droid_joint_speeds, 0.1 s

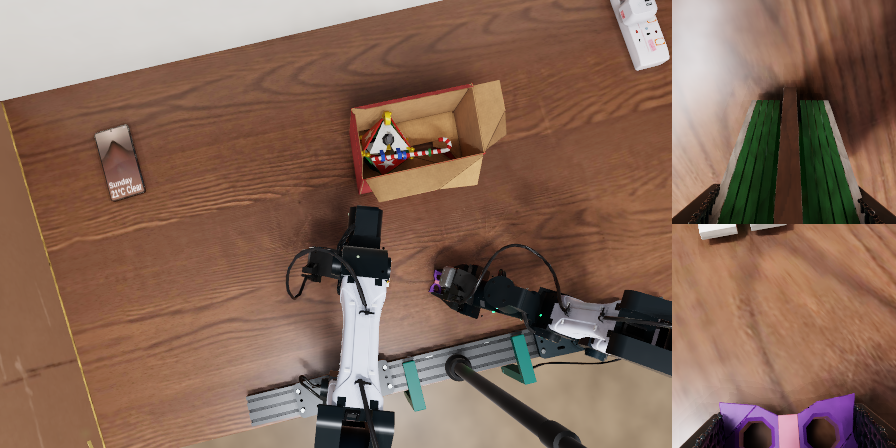R joints 57 94 8 48 -3 -2, 163 3 13, 39 66 -64, 86 -51 0, 49. L joints -21 85 55 -60 0 -88, 227 174 86, 0 0 -100, 93 -36 0, 46. Camera 209 220 1043, 12 -3 -99, -23 -97 0

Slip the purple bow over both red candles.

[-0.16, -1.45, 0.24, -1.88, -0.21, -0.04, 0.95, 0.00, 0.00, 0.00, 0.00, 0.00, 0.00, 0.99]
